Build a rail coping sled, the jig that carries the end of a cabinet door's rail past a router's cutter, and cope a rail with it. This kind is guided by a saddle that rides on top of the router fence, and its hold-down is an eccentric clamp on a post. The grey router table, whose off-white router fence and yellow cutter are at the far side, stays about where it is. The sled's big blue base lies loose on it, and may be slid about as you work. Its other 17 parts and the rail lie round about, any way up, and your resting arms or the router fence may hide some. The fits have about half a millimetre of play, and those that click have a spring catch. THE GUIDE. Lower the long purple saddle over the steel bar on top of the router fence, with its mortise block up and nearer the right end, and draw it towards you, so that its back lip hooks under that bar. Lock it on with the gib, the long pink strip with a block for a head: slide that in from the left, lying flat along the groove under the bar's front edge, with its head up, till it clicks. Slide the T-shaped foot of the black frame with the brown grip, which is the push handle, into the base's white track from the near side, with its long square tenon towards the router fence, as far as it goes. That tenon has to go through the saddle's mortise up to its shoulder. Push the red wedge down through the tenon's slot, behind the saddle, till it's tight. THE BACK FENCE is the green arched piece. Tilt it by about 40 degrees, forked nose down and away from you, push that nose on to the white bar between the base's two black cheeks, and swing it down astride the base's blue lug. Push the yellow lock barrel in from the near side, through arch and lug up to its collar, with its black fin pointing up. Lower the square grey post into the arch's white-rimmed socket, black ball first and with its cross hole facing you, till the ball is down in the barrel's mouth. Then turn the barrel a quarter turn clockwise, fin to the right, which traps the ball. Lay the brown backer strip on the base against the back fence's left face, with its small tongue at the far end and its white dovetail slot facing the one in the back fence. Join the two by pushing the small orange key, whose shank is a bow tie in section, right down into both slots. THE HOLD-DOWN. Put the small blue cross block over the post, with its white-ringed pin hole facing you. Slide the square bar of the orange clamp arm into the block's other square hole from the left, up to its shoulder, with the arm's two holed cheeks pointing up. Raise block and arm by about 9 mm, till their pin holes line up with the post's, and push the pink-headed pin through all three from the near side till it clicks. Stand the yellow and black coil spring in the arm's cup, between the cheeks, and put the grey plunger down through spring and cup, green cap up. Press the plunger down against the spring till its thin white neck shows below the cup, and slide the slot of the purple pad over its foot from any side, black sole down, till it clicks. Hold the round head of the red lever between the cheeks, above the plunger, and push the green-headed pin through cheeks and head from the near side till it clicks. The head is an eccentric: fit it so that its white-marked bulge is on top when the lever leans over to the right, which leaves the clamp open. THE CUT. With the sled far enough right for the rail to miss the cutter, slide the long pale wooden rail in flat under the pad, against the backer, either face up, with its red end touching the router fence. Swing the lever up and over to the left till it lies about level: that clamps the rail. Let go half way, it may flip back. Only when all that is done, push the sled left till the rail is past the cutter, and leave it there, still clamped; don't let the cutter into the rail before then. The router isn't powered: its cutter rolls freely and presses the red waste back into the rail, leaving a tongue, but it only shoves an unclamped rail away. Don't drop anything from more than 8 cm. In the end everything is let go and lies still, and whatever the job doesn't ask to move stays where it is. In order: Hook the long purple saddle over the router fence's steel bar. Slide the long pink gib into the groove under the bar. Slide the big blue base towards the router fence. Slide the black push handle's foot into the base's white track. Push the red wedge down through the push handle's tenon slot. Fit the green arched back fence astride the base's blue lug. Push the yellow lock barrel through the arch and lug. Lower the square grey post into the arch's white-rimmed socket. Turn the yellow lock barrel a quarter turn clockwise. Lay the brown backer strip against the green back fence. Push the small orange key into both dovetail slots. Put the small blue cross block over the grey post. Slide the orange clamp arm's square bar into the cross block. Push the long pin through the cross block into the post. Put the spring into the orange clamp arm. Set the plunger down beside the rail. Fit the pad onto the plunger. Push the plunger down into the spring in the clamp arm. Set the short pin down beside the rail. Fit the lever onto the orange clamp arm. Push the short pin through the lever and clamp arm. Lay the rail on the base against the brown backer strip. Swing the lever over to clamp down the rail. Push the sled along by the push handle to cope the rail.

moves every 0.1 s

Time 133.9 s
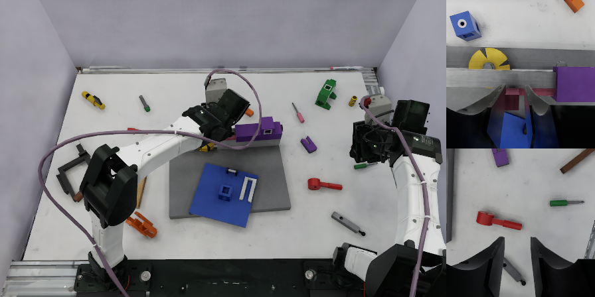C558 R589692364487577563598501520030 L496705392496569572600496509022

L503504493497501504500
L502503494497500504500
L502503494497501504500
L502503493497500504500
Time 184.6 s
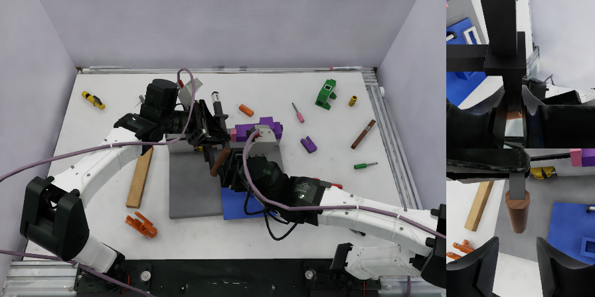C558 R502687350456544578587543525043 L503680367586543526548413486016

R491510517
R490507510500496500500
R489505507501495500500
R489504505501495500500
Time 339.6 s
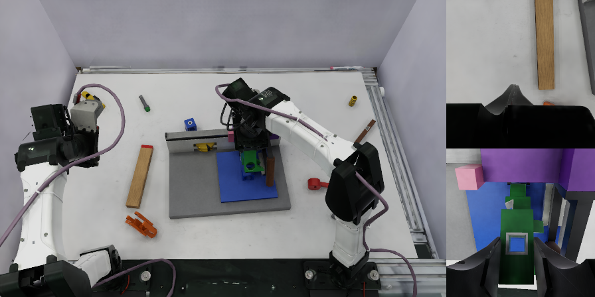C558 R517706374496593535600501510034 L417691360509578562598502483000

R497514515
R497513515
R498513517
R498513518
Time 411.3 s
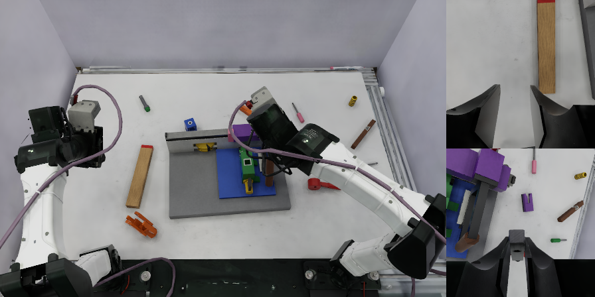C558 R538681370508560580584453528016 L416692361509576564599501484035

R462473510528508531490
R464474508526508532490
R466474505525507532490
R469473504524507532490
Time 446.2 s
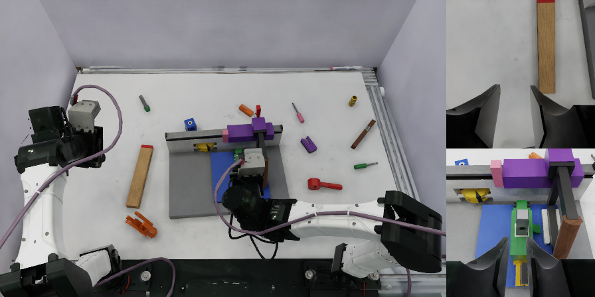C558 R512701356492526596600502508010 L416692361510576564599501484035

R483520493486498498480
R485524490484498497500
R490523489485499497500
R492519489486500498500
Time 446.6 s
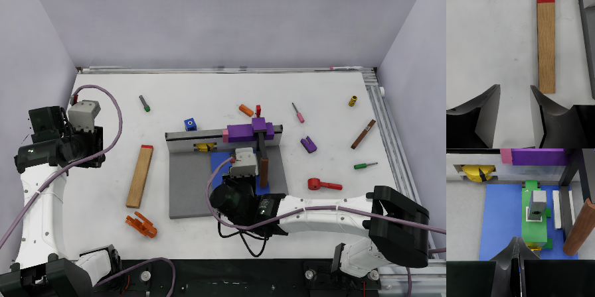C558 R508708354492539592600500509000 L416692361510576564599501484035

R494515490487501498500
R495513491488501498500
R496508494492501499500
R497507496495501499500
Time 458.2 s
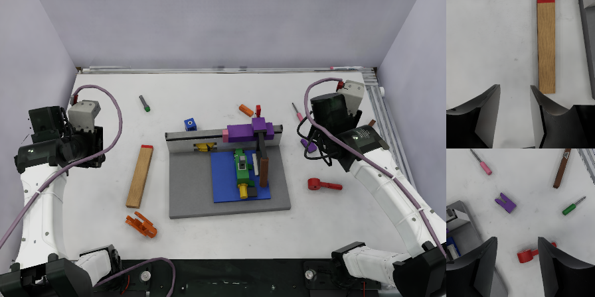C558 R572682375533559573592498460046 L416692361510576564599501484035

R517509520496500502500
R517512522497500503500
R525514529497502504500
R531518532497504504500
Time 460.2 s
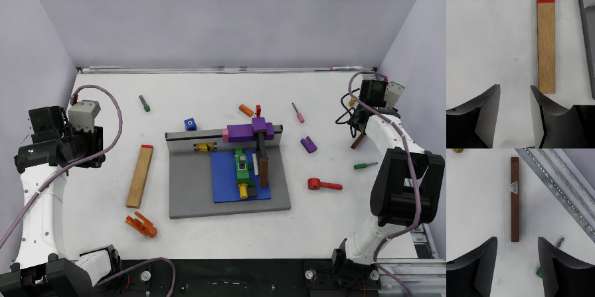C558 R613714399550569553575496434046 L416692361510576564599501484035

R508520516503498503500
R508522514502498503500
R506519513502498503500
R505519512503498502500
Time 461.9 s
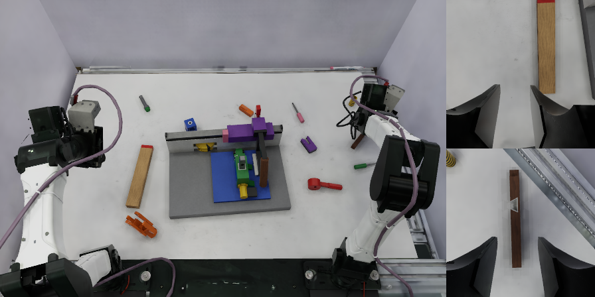C558 R617722404551568553574498432046 L416692361510576564599501484035

R498514502500497503500
R498513502500497503500
R498513502500497503500
R498513502500497503500
R498513502500497503500
R499513502500497503500
R499513501499497502500
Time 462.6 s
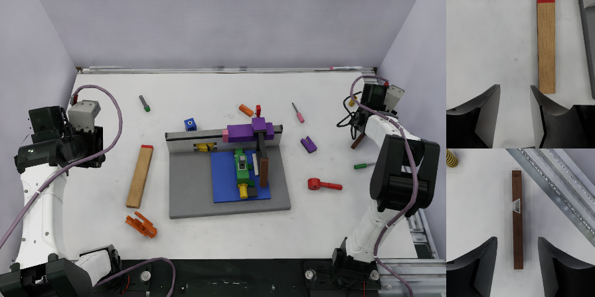C558 R617723405549568554574499433046 L416692361510576564599501484035

R499511499499498502500
R498509498
R498508498
R498508497
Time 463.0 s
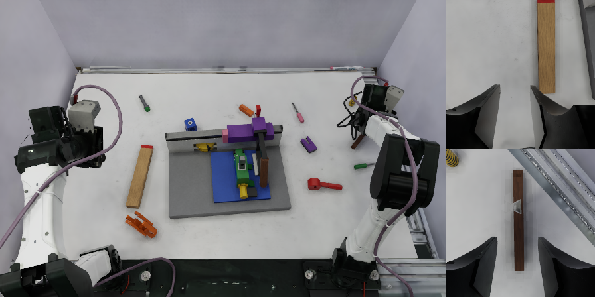C558 R617723405549568555575500433046 L416692361510576564599501484035

R499508497
R499508497
R499506498
R499506498
R500506497
R500506497
R499506497
R499506497
R499506498
R498507498
R497507498
R497507498
R497507498
R497507498
R497507498
R497507498
R497507498
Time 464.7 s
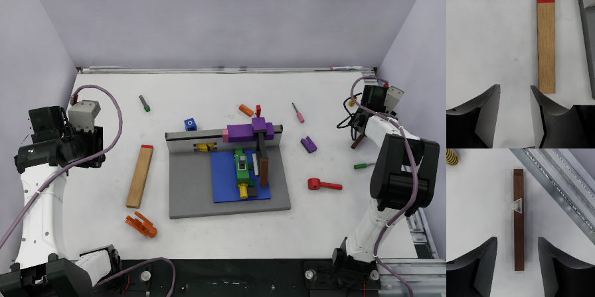C558 R617724405548568555575500434046 L416692361510576564599501484035

R497507498
R497506498
R498503499
hold
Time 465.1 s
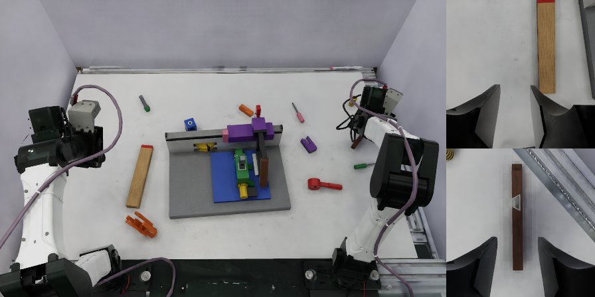C558 R617726404548569554575500434046 L416692361510576564599501484035

hold
hold
R502506503500499501489
R504513505500499501489
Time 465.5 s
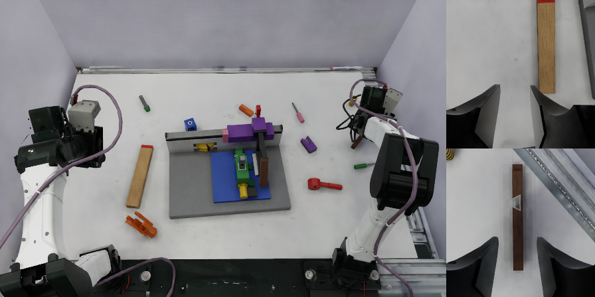C558 R617726404548569554575500434040 L416692361510576564599501484035

R505519506499499501492
R506520506
R507512505
R508507505
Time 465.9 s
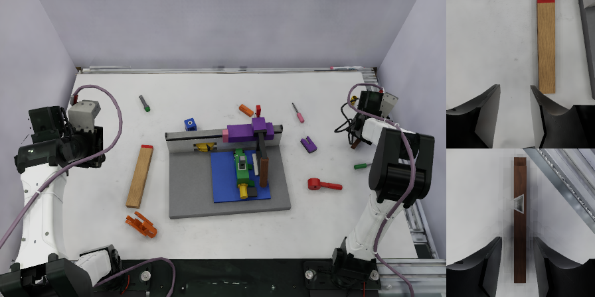C558 R617733405546571553575499434036 L416692361510576564599501484035

R507504506
R507505506
R506506506
R506506505
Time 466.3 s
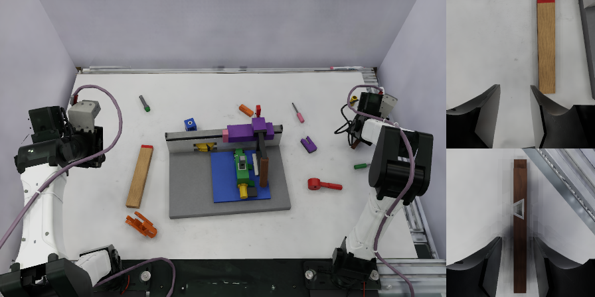C558 R618736406546571553576500434036 L416692361510576564599501484035

R506503505
R506501505
R506501505
R506499504
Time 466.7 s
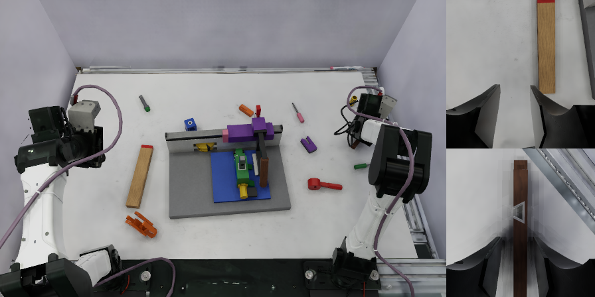C558 R619737407546571553576500435036 L416692361510576564599501484035

R505499503
R505499502
R504499502
R504499502
R504499501
R504499501
R504499501
R504499501
R504499501
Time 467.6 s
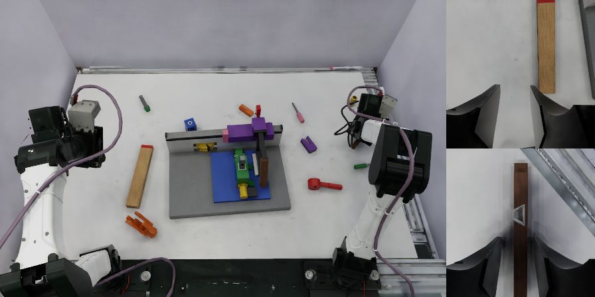C558 R619737408546570554576500435036 L416692361510576564599501484035

R504499501
R503499502
R501499502
R501499502
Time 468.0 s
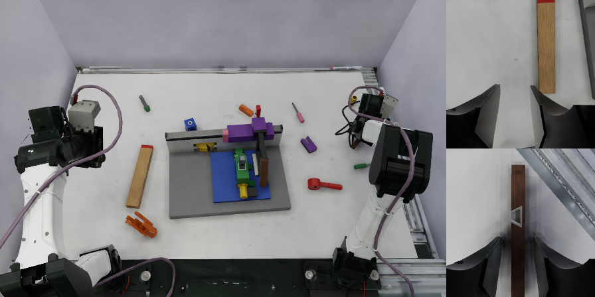C558 R620737408547570554576500435036 L416692361510576564599501484035

hold
hold
R500499502
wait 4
R500499501500501501463
R500499500500501501463
R499499500500500501476
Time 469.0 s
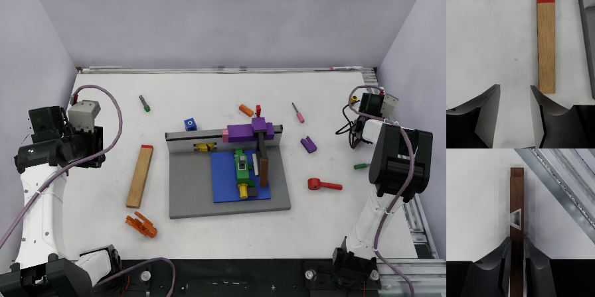C558 R620737408547570554576500435014 L416692361510576564599501484035

R499499499500500501487
R499499499500500501487
R499499499500500501487
R498499499
R498499499
R499499500
R499499500
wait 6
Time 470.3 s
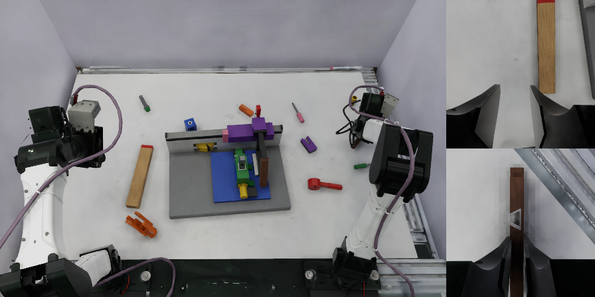C558 R620737408546570554576500435014 L416692361510576564599501484035

hold
R499490499 L507498498501498498500
R499481499 L515496496502496495500
R498474499 L527493493504493491500
R499466500 L535491489506489487500
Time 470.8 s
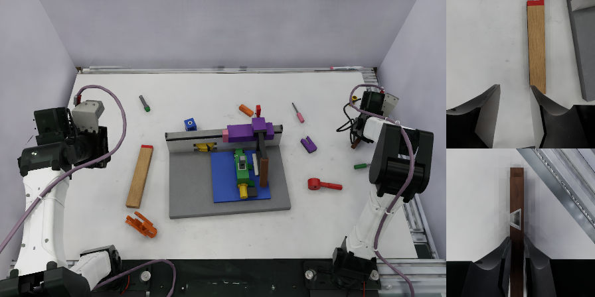C558 R620736407545573552576499435014 L422691360513575565599497485035

R491464498506500501490 L539490488507487483500
R483462497511500503490 L540489490507485480500
R483467499512500503490 L528492495505486483500
R474472493513499505490 L525493498504486483500
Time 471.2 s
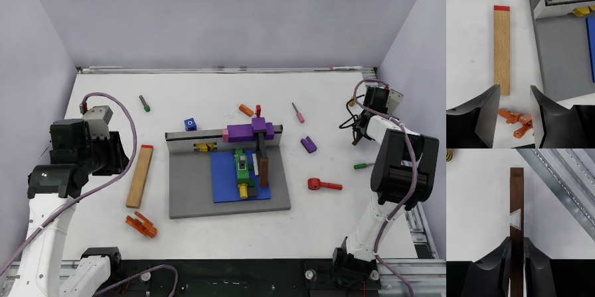C558 R618728406543571555576504435014 L435687355519568571598482491035

R464478491514497508490 L525494498504486482500
R462482490514497508490 L523495499504488484500
R460475493517496510490 L524492498505489483500
R460469496520497510490 L523490500505488482500
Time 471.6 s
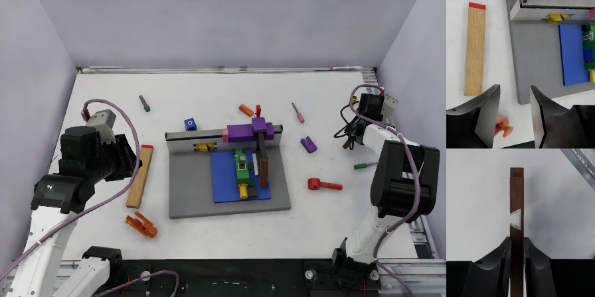C558 R607726401535571561577516438014 L443686353525562574594467497035

R460471495520497511490 L522492501504489482500
R457471494519496512490 L523492500503490481500
R455471495519496513490 L523491501503490480500
R458473494518496513490 L522491501503490481500
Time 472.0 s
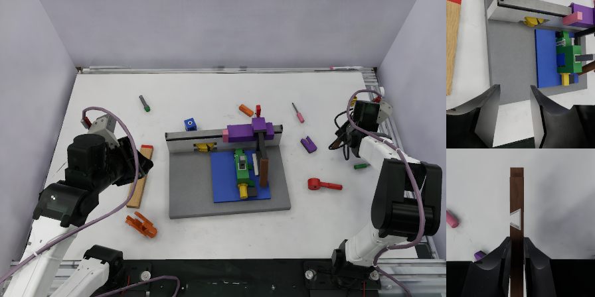C558 R595720398525566571576533443014 L451684350531556577588452501035

R456473493517495514490 L523491501503491480500
R456473492517495515490 L523490502503491480500
R458474493516495515490 L520490503502491481500
R456475491515494516490 L521490503502492480500
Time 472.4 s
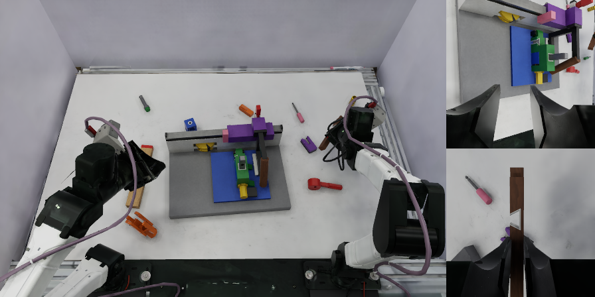C558 R584715394513561578572548451014 L459682348537550578578437503035

R455474491515494517490 L521489503502492479500
R458476491514494516490 L519490503501492480500
R456475490513494517490 L520489503501493479500
R456475489513493517490 L521487504500493478500
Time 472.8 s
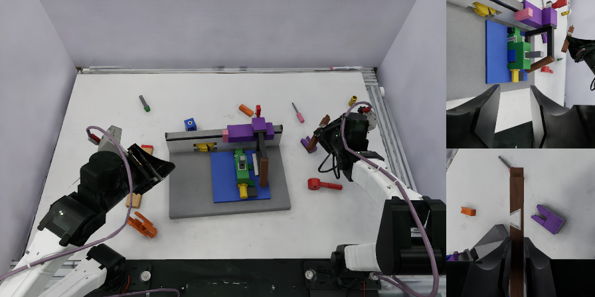C558 R572710391500555583566562459014 L466680346544543579565424505035

R458477489512494517490 L519489504500494480500
R457477488511493517490 L520488503500494480500
R456475488511493518490 L519487503500494479500
R459476489510493517490 L518488503500495480500
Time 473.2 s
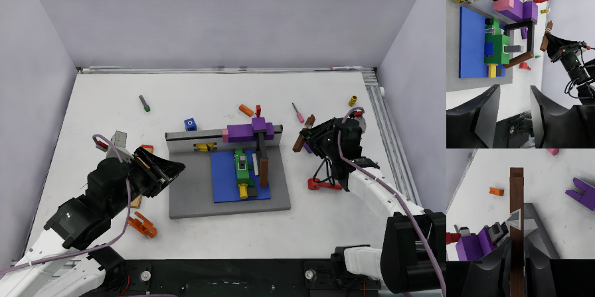C558 R559705387486549586558574467014 L473679344550537578551415508035

R458476487510492518490 L517488503499495480500
R458475487509492519490 L516487504499495480500
R460477487509492518490 L515487504499496482500
R458476486508491519490 L515488503499496483500
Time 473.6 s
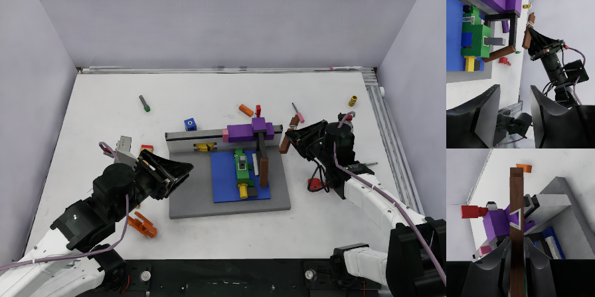C558 R547700384472543586548584474014 L478677343555531577537408511035

R457475486508491519490 L514488503498496483500
R461476487507491518490 L514491503498497485500
R459474486507491519490 L513493504498497485500
R459473485506491520490 L512494505498497486500
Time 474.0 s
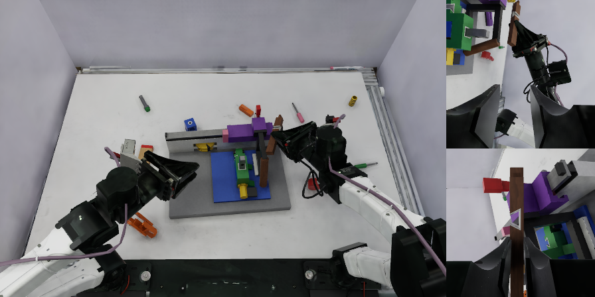C558 R536696380459536584536591478014 L483675342559526576525404514035

R463476485506491518490 L511494504498497488500
R461475484505490518490 L511493504498497488500
R461476484504490518490 L511492503498497487500
R468481487504492515490 L508495504498497489500
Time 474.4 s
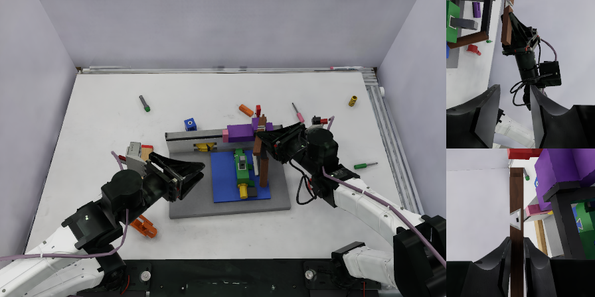C558 R524690376447529580524595482014 L487674341562523575515403516035

R467482487503491515490 L508496505498498490500
R468480488502491516490 L507495506498498491500
R464478486502490517490 L509497509499498493500
R462475485502489517490 L510499511500498495500
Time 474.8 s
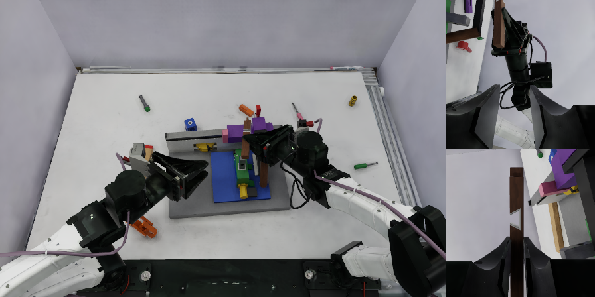C558 R515689373437525574514597479014 L489673342563520575509402519035

R474475490504492514490 L508500510501498496500
R477472492505493513490 L506500508501498497500
R479470494506494513490 L503498507501498497500
R480471494506494512490 L502497506501498497500
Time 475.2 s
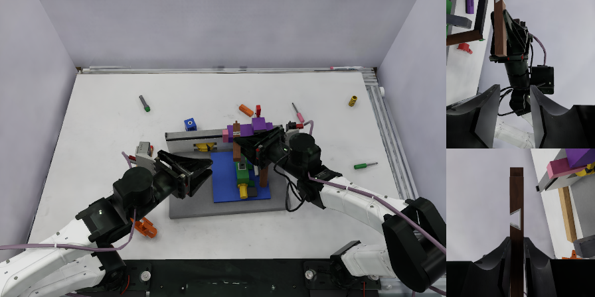C558 R509688370431522569508597477014 L491675344563522575509403520035

R480471494506494511490 L501497505502499497500
R483471495507495510490 L501497504502499498500
R483470495507495510490 L501498503
R487473496507496509490 L501499503
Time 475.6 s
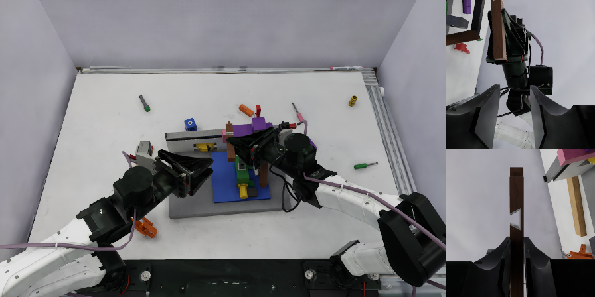C558 R505686369427520566504597476014 L491674344563520575508402520035

R488474496507496508490 L500500503
R488475496507496508490 L500500503
R488475495507496508490 L500499503
R488475495506496508490 L500500503
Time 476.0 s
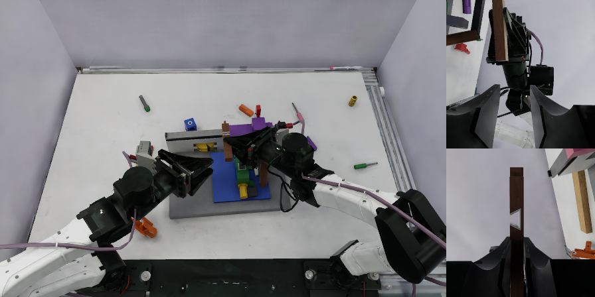C558 R502686368426518564502597475014 L491674344563521575508402520035

R488475495506496508490 L500499503
R490476496507497507490 L500499503
R492477497507498507490 L500500503
R494479497507498506490 L500499503
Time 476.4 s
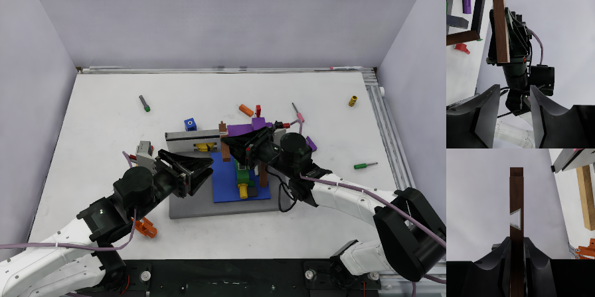C558 R501685368424517563500597475014 L491674344563520575508402520035

R495479498507499506490 L500500503
R496480498507499505490 L500499503
R496480498507499505490 L500499503
R496480498507499505490 L500500503
R496480498507499505490 L500500503
R496480498507499505490 L500499503
R496480498507499505490 L500500503
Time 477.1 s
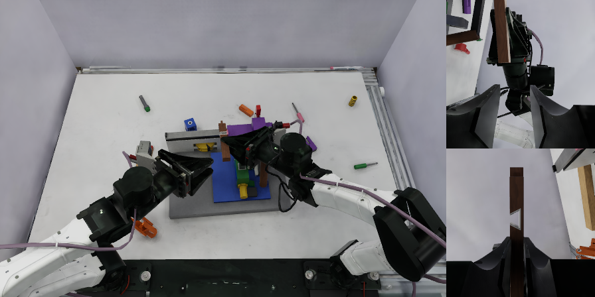C558 R501684368424516563500597475014 L491674344563520575508402520035

R496480498507499505490 L500500503
R496482498507499504490 L500500503
R497485499505499504490 L500500503
R499489500504500503490 L500500503
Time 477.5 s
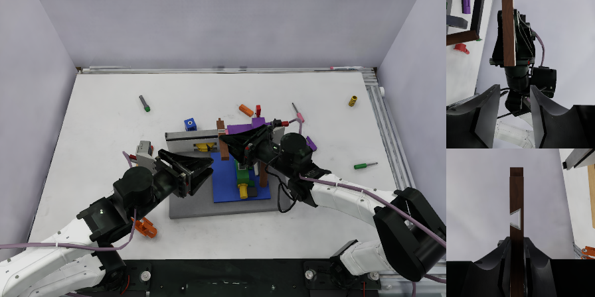C558 R500681367423511563497598479014 L492674345563520575508402519035

R500493500 L500500502
R500495500
R500497500
R500497500
